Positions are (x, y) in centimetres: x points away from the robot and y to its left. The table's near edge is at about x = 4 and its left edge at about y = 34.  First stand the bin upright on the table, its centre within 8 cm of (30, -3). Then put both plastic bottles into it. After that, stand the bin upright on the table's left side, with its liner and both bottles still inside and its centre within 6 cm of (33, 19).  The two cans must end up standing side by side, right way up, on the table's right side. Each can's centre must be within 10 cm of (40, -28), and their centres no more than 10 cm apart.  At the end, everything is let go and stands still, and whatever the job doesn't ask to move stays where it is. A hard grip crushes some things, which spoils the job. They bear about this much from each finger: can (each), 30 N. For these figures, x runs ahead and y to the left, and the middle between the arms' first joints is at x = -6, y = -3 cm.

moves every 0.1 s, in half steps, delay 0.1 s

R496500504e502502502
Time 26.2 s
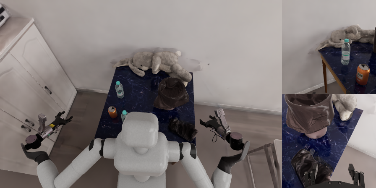C557 R608753359473558577594497534071e591747245 L365756372549528583586501449071e387732258

R489500513502496504500e504508510
R475500527506492508500e511516521
R462498542509488512500e516522533
R448494553509482514500e522528545
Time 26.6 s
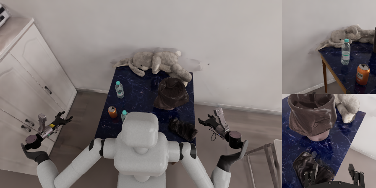C557 R605753363469555577593500537071e592749248 L365756372549528583586501449071e387732258

R437490561511478516500e527530557
R427486568513476515500e529532565
R417480572511474516500e532530575
R407474572511470516500e534526584
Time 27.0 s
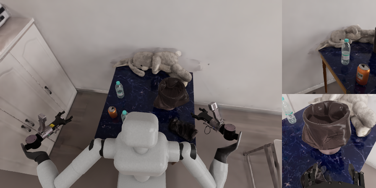C557 R592751375452546575586507551071e597755259 L365756372549528583586501449071e387732258

R401470571511468512500e536518590
R399468565508466508500e536510592
R397468559506466506500e537500596
R400468551506468502500e535492594
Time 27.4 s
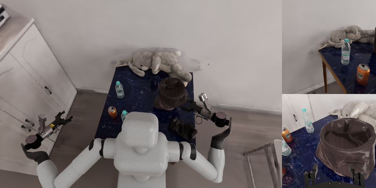C557 R572746388433537564571510570071e604758276 L365756372549528583586501449071e387732258

R406472543504468496500e534480592
R414478536502470492500e534470590
R425482532499474488500e532462585
R439488527497478486500e530454575
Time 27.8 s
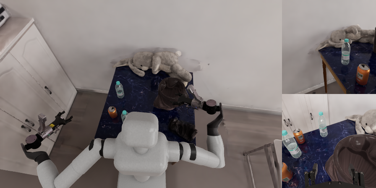C557 R553742396421539548555507583071e611754294 L365756372549528583586501449071e387732258

R453494524497482484500e529448565
R467500522497488482500e527446553
R481504519497492480500e522444545
R495508518495494480500e520446537
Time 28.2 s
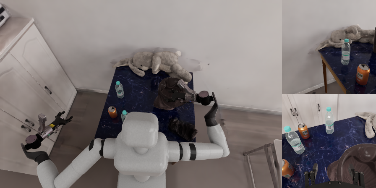C557 R544742400421549538545504589071e616744306 L365756372549528583586501449071e387732258

R505508518495496482500e517448529
R513506517497500484500e517450519
R519506515497502486500e515456511
R521506513497504488500e510464508
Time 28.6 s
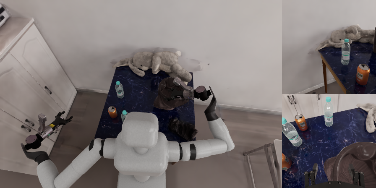C557 R545744403427559535544501590071e619734312 L365756372549528583586501449071e387732258

R521504511498504490500e508470506
R516504507498502492500e506478504
R510502506e504486504
R506500504e502494502
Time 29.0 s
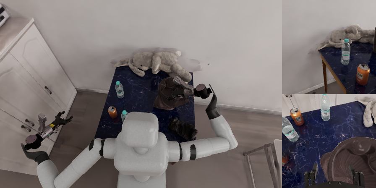C557 R548745405431564535545500589071e621729313 L365756372549528583586501449071e387732258

hold
hold
hold
hold
R498512500500502498470
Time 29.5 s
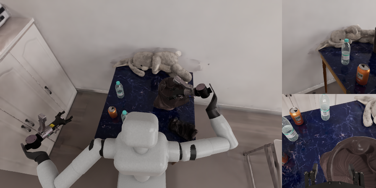C557 R548745405431564535545500589071e621728313 L365756372549528583586501449071e387732258

R492524500500502498470
R488530499498500500479
R486530499498498500495
R486528501
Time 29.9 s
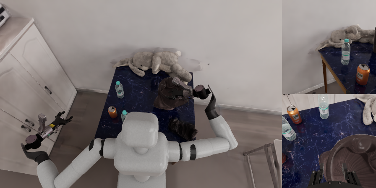C557 R547749406432565536546500589042e621730312 L365756372549528583586501449071e387732258

R486528503
R488526501
R488526501
R492518500
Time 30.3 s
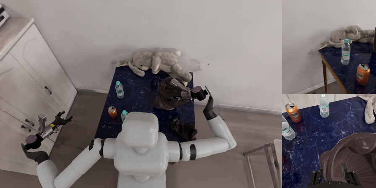C557 R546754407433565535546500589042e620731313 L365756372549528583586501449071e387732258

R492512500
R494512502
R496508500500500502460
R498504500500500500460
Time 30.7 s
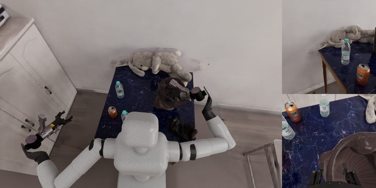C557 R544756407432565535546500589036e620732313 L365756372549528583586501449071e387732258

R498500500500500500471
R498500500500500500489
R498498500500500502489
R498498500500500502489
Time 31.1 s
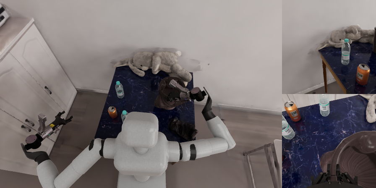C557 R545757407432565535546500589011e620733313 L365756372549528583586501449071e387732258

R498484500
R498470500
R498454502
R498444502
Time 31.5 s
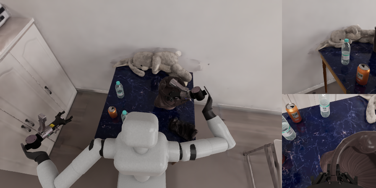C557 R544754406432565534546501589011e620732314 L365756372549528583586501449071e387732258

R498462502
R500482504
hold
hold
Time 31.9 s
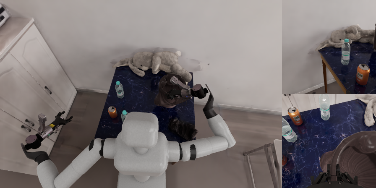C557 R544748407432565535546500589011e620731315 L365756372549528583586501449071e387732258

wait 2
R471500485502494500490e498498506
R403502445502474500490e495496518
R334506386502452500490e492490534
R312508343502442500490e490484541
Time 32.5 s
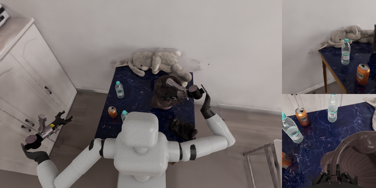C557 R532749399428564527536500593011e619730317 L365756372549528583586501449071e387732258

R342512335500448500490e490482537
R402510379500464498490e493486524
R463504446502484498490e497494512
R493500488
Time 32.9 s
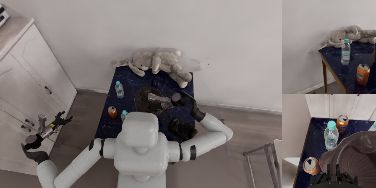C557 R506750373424564505506500600011e617728324 L365756372549528583586501449071e387732258

hold
hold
hold
hold
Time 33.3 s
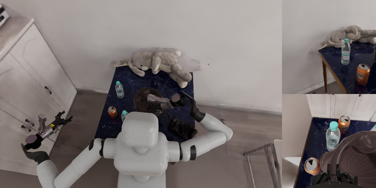C557 R505750372424564504505500600011e617728324 L365756372549528583586501449071e387732258

R500512502
R502524502
R502526500
R502522502
R500518502
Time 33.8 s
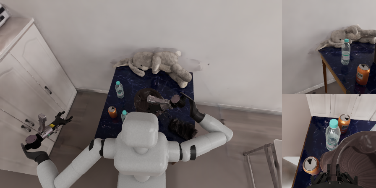C557 R505754372424564505505499600011e618728323 L365756372549528583586501449071e387732258

R502512502498500500530
R502506500498500500530
R502504500498500500525
R502504500498502500508
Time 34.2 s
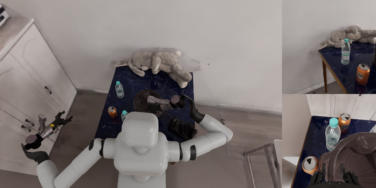C557 R505755373423564504505499600036e618729322 L365756372549528583586501449071e387732258

R502504500
R502504498
hold
hold
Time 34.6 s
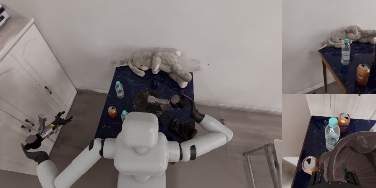C557 R505756373423564505506500600041e618729322 L365756372549528583586501449071e387732258

R500474498
R500446500
R498420504504498500530
R496410504504498500530
R498442506504500500520
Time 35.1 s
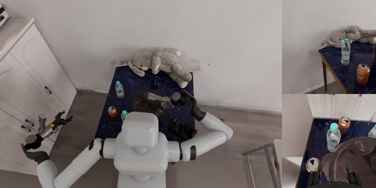C557 R506745372424565503505501600058e617727325 L365756372549528583586501449071e387732258

R498478506502500502505
hold
hold
hold
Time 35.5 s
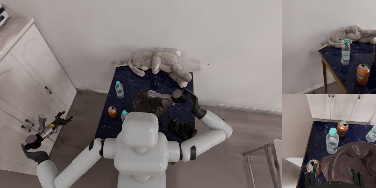C557 R506740373424564504505500600070e616725328 L365756372549528583586501449071e387732258

hold
R490498502e496500508
R466498506500494504500e485496531
R436502507498486504500e469488558
R412510508496482502500e452476578
R400522509498480498500e440462589
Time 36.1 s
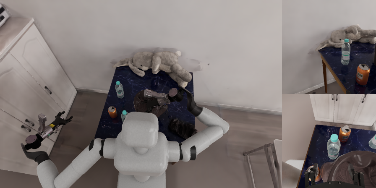C557 R496741374422562498499502600070e612723335 L365756372549528583586501449071e387732258

R400536509502480492500e432446587
R412546510503484486500e428436580
R431550515505488482500e431432563
R453546516507492482500e442440545
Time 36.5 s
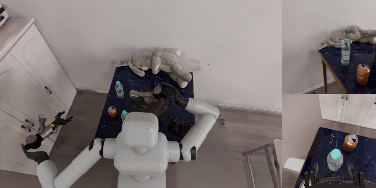C557 R478748375426566489487502599070e599714350 L365756372549528583586501449071e387732258

R475532513507496488500e463460526
R492514506504500494500e484482509
R500502504
hold
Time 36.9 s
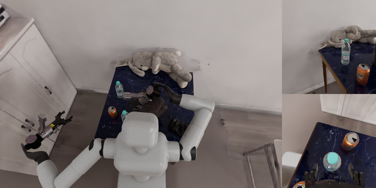C557 R473753377431572489485500599070e592707356 L365756372549528583586501449071e387732258

hold
hold
hold
R492510500500500500481
R484520499500500500481
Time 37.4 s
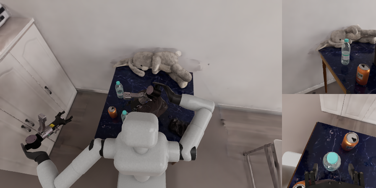C557 R473753377431572490485500599067e592707356 L365756372549528583586501449071e387732258

R482526495500498500486
R482526497
R482526497
R488516499
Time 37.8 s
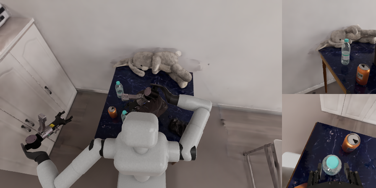C557 R469758377431572489484500599051e590709358 L365756372549528583586501449071e387732258

R488516497
R486520499
R484526497
R488520499
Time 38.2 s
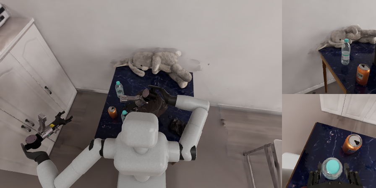C557 R466761377431572489484500599051e587711359 L365756372549528583586501449071e387732258

R490514496
R494506498500500500460
R498504500500500500460
R500502502500500500460
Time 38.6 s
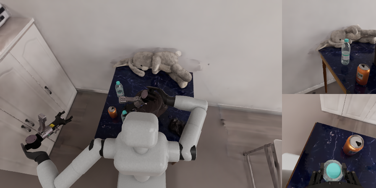C557 R465763376431572489484500599035e586712360 L365756372549528583586501449071e387732258

R500502500500500500471
R500502500500500500471
R500502500500500500471
R502488500
R502474500
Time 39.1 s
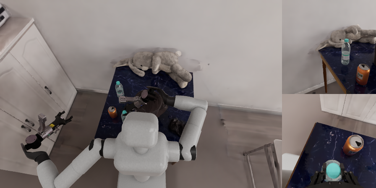C557 R465763376431572489484500599030e586711360 L365756372549528583586501449071e387732258

R500432500
R500400502
R500382504
R502382506
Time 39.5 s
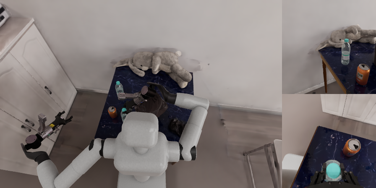C557 R465750376432572488484501599030e586706359 L365756372549528583586501449071e387732258

R502384506
R502384508
R504384508
R504382508
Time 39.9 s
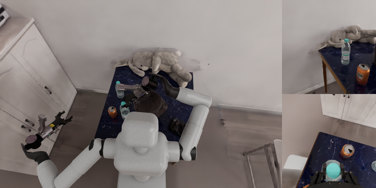C557 R466728377432572488484501599030e585695358 L365756372549528583586501449071e387732258

R506384506e489420479
R506384506e489416473
R511386512
R510386510
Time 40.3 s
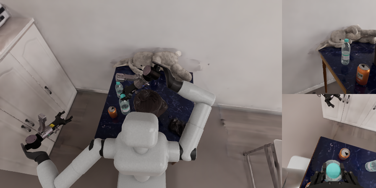C557 R468706377432572488484501599030e582681355 L365756372549528583586501449071e387732258

R504430508
R500474504e495478488
Re500490494
hold
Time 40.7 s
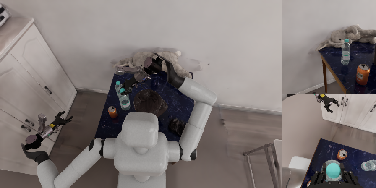C557 R469695378432572489484500599030e580674352 L365756372549528583586501449071e387732258

hold
hold
R535494528502508500490e522504493
R616494587502524502490e567522475
R684500623500538502490e602538459
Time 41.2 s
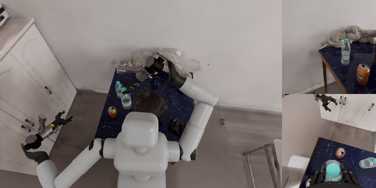C557 R474694383431572492488499599030e583674350 L365756372549528583586501449071e387732258

R667508600496534502490e586536460
R580506540496516500490e539518480
R518504507
hold
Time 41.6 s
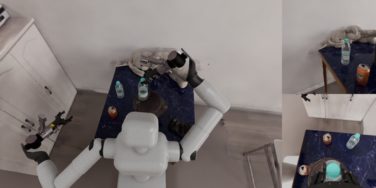C557 R499695398431572504506500600030e596679345 L365756372549528583586501449071e387732258

hold
hold
R500530508e506514504
R505606528502500496490e519548511
R512696535e533588512
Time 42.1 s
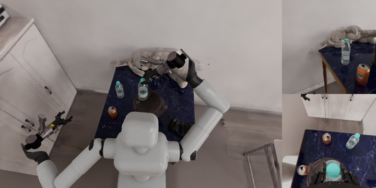C557 R499699400431572505505498600030e597682345 L365756372549528583586501449071e387732258

R509754516e540616506
R501760480494500500490e540620494
R494716452492498502490e533602486
R494638450492498504490e521566485
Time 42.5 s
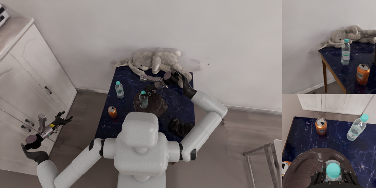C557 R500744402432573506506497600030e604701346 L365756372549528583586501449071e387732258

R497558472e510528492
R500514490
hold
hold
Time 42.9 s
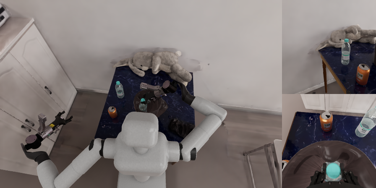C557 R499756398430572504505500600030e606708345 L365756372549528583586501449071e387732258

hold
R500512498
R500524500
R502530498
R502524500
R502520500
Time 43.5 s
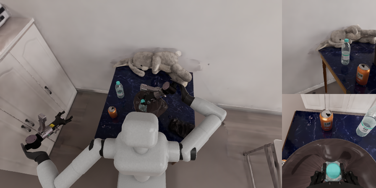C557 R499760398430571504505500600030e606709344 L365756372549528583586501449071e387732258

R500512500500500498522
R500504500500500498522
R500502502500500498519
R500500502500500500505
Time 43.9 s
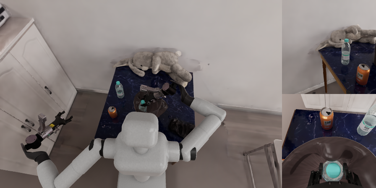C557 R499762397431572504505500600048e606710345 L365756372549528583586501449071e387732258

hold
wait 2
R514480499
R524458499
R524432503502502500520
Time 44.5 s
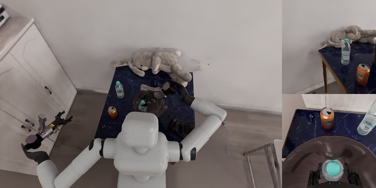C557 R500760397431572503505501600050e607709344 L365756372549528583586501449071e387732258

R516420501502500500520
R522418499502500500514
R530422503
R522452505
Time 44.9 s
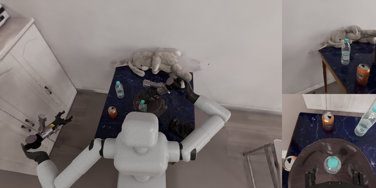C557 R505745397431573503505501600070e609704341 L365756372549528583586501449071e387732258

R508482506
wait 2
R496498502e498500502
R482500505500502502500e492500508
R462504510500502504500e483500519
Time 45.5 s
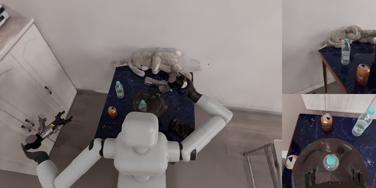C557 R506741398431572504506500600070e609702341 L365756372549528583586501449071e387732258

R445510513498502506500e473500529
R429514515498504506500e464500538
R417518516498508506500e456500542
R406524512496508506500e448500547
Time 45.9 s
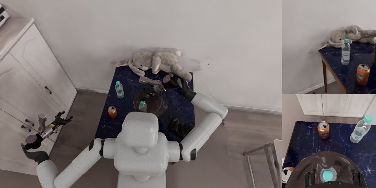C557 R494743401428569507510500599070e603702347 L365756372549528583586501449071e387732258

R400532511496510504500e438500549
R396538509494512500500e430502549
R396544501494512498500e424504548
R400550497494514496500e422504544
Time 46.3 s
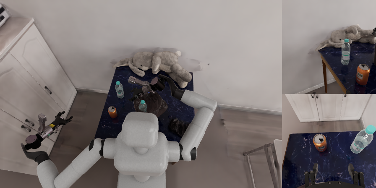C557 R474749404427567512519504598070e591702356 L365756372549528583586501449071e387732258

R405556488494514494500e418506538
R411560484496514490500e416506534
R419564478495514488500e415508528
R429566471495514486500e417508522
